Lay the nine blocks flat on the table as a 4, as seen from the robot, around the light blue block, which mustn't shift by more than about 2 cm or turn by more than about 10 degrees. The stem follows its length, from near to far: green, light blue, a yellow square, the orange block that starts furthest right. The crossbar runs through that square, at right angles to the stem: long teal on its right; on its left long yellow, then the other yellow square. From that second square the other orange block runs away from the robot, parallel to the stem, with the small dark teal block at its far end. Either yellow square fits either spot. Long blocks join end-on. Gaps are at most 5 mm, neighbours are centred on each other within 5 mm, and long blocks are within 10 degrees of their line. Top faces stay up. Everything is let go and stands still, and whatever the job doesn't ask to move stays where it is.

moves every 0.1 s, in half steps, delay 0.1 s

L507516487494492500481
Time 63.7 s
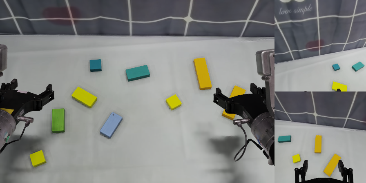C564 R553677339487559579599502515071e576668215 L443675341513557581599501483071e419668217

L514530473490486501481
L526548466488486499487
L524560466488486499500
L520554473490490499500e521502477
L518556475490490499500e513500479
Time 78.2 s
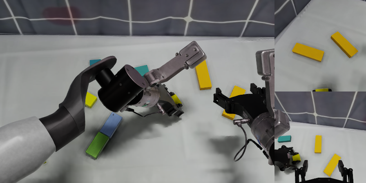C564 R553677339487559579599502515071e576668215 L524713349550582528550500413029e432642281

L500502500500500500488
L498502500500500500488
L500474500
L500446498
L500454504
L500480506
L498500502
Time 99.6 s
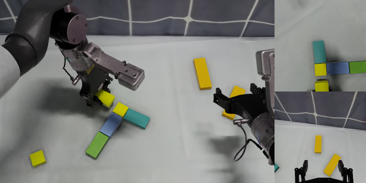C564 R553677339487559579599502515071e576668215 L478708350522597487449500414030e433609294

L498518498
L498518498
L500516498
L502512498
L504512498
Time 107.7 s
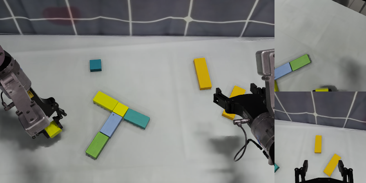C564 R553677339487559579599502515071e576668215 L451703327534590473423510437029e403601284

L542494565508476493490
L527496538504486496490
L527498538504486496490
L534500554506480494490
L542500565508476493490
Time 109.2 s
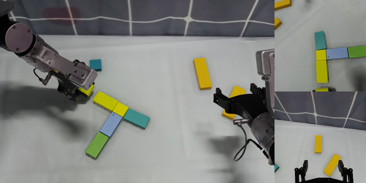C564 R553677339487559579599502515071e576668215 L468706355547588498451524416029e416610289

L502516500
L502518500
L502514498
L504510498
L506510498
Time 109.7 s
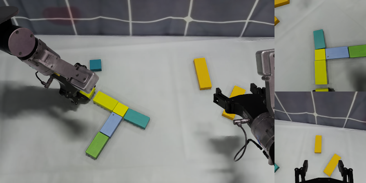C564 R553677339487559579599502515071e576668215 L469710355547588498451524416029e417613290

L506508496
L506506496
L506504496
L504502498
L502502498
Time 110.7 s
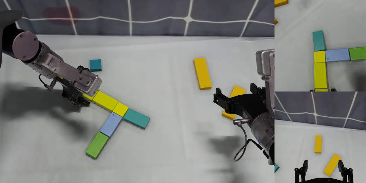C564 R553677339487559579599502515071e576668215 L470711354547588498451524416046e417613290

hold
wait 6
L500472500
L500446500
L500452504498484498506
L500476506496468498506
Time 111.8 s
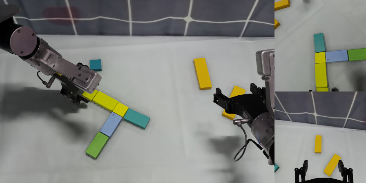C564 R553677339487559579599502515071e576668215 L470705354547588499455524414047e414609289

L500490504494464498500
L502488506496464498500
L505488508496464498500
L504490506496464496500
L503490508496464496500e475506486
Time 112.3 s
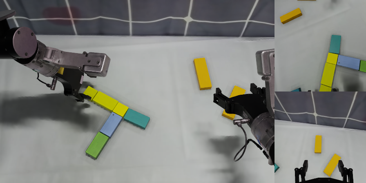C564 R553677339487559579599502515071e576668215 L471704356547588511486520403051e408607286

L500492506496464496500
L504494506496464494500
L504496506496464494500
L504496506496464496500
L504498506496464496500
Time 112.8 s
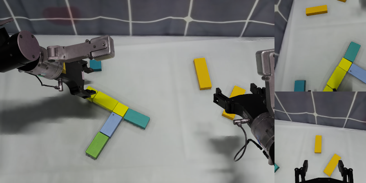C564 R553677339487559579599502515071e576668215 L471702358543587524520517403051e403608284

L504496506496464494500
L502498506496464494500
L502498506498464494500
L504498504498464494500
L504500504496464494500
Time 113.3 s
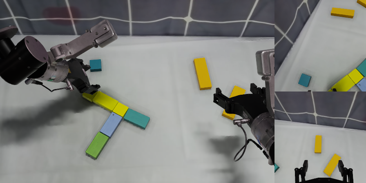C564 R553677339487559579599502515071e576668215 L471702361537586535551513415051e401613282

L504500506498464494500e497538488
L504500506498464494500e497544486
L506500502497464492500
L504500506498464494500
L508502503500464494500
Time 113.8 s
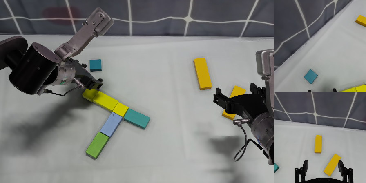C564 R553677339487559579599502515071e576668215 L471702363526585545577509437051e402621279

L510500503499464492500
L510502503499466492500
L509500507500466494500
L508502505500464494500
L508502505502464494500
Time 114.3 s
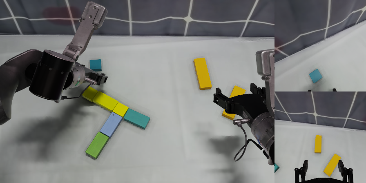C564 R553677339487559579599502515071e576668215 L471702365514584552594506466051e406629278

L506504506502464494500e528540494
L506504506501464492500e530540494
L508504505501464492500
L506504506502464494500
L506504506504464494500
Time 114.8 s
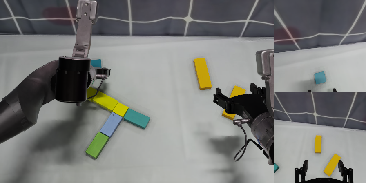C564 R553677339487559579599502515071e576668215 L472703367499582557600502499051e412637278

L504504504502478496500
L506504500500494498500
hold
hold
hold
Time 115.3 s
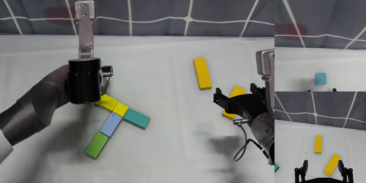C564 R553677339487559579599502515071e576668215 L472704368495582557600500508051e417639279

L499502518
L496508534
L495516544
L495524544
L496530530
L497530518
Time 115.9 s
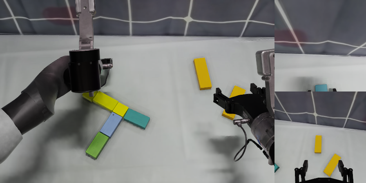C564 R553677339487559579599502515071e576668215 L471709377496582558600500508051e422638281

L499524508498500500491
L500516502498500500491
L500508500500500500468
L502504500500500500473
L502502500500500500482
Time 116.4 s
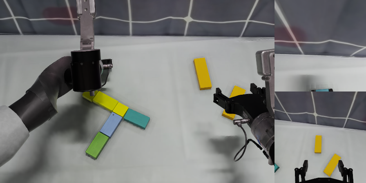C564 R553677339487559579599502515071e576668215 L471713378495582557600500509029e424639281

L502502500500502500488
L500502498500502500488
L500502498500500500488
L498474498
L500448498
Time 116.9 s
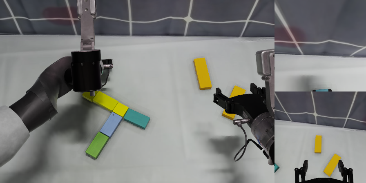C564 R553677339487559579599502515071e576668215 L471712377495582557600500509029e424638281

L500452506
L501476508
L498494502
L500496502
L500496502
L500496502
L500496502
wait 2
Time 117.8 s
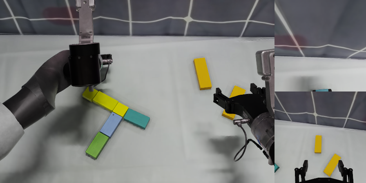C564 R553677339487559579599502515071e576668215 L472706377495582557600500508029e422637282

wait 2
L506496504500514500490
L514492505500528500490
L519490509500534502490
L525492510500534502490
L527494514500532500490
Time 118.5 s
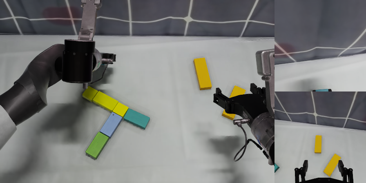C564 R553677339487559579599502515071e576668215 L477704379509582557599500485029e420634283

L523498515500532500490
L511500509500518502490
L513502507500516502490
L522504507500520500490
L518504507500520500490
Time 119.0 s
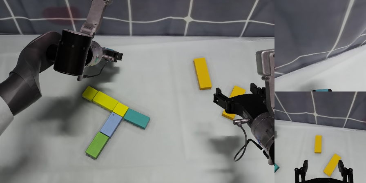C564 R553677339487559579599502515071e576668215 L482704381521582554594499465029e421630285

L510504503500512502490
L506506504500510502490
L512510503500514500490
L512510505500514500490
L512510505500514500490
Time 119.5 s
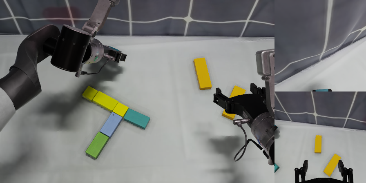C564 R553677339487559579599502515071e576668215 L484705382527582551589500454029e423627287

L508506503500512500490
L502504502
hold
hold
hold
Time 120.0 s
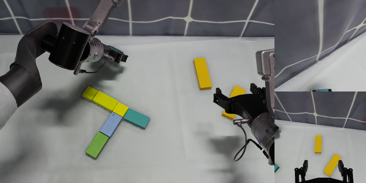C564 R553677339487559579599502515071e576668215 L485706383529582549586499449029e424627288

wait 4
L502506502
L502512502
L502516500
L500518498
L500518498
L500518496
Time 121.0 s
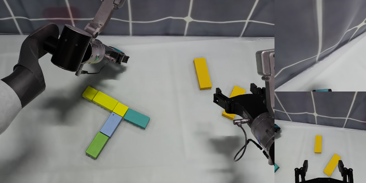C564 R553677339487559579599502515071e576668215 L486709384529582550586500449029e426627288

L500516496
L500516496
L500514498
L500512498
L500508498
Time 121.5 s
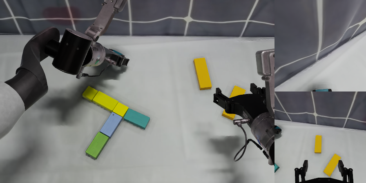C564 R553677339487559579599502515071e576668215 L486712383529582550586500449029e427628288

L500506498
L500504498
L500504498
L500504498
L500504498500500502518
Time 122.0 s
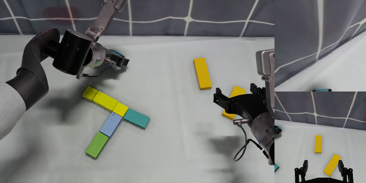C564 R553677339487559579599502515071e576668215 L486712383529582550586500449029e428629288

L500502498500500502518
L500502498500500500514
hold
hold
hold
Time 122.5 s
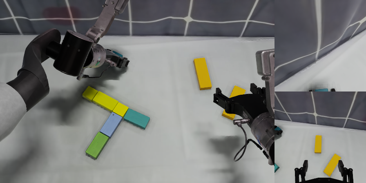C564 R553677339487559579599502515071e577668218 L485713383529582550586500449046e427628288

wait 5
R495510512486500497481 L500472500
R488520527470500494481 L500446500
R479526543466500496487e601448632 L492434505500500500524
R491550547459502489500e598432644 L482442505500500500524
R495566548453502485500e568432646 L466444504502500500517
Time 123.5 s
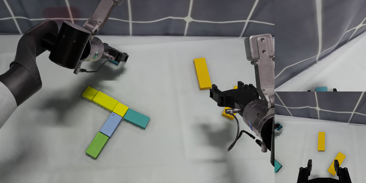C564 R548682344486572568599505515052e583664232 L484703383529582549586500450066e422625288

R501568548455502485500e537436640 L456440503
R507546542467502486500e517450603 L462452503
R503530538477502489500 L462454504
R492534529478500495500 L460458503
R488534525478500497500e490464563 L458458505
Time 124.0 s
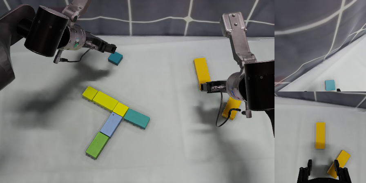C564 R547696352493590543599501513052e588654255 L474691383529582550586500449070e413620286

R497516518488500497500 L476474502e484498493
R499512516492500497500 L480480501e487502493
R495518512490500497500 L480488497
R493518513490500497500e501466538 L476488500
R495512512492500499500e508464534 L480488501
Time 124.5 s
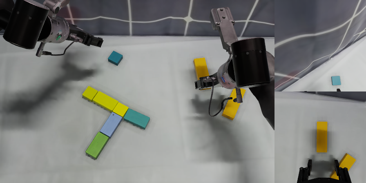C564 R545701355495594533599501513052e586648264 L467687383529582550586500450070e408618284

R505508512494502496500 L484488501
R503508510494502498500 L486490501
R495508508494500498500e502472524 L488492501
R494508506494500498500e506466526 L488492501
R505506510496500496500 L486492499
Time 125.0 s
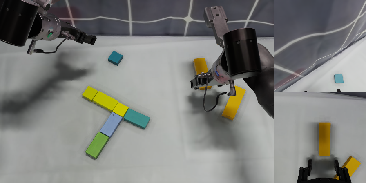C564 R544703357496596527599500512052e586642270 L464685383529582550586500450070e406617283

R505504508 L492494501
L496496500
hold
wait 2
R497516516
R496534532
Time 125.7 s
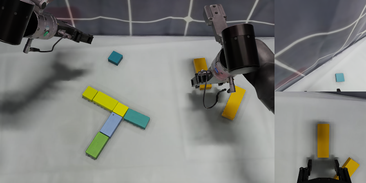C564 R545705359497596527599500512052e585639273 L463684383529582550586500450070e405617283

R495526520
R497522510e499474520
R499526512e501470520
R513522511500500496491
R508514505500500498491
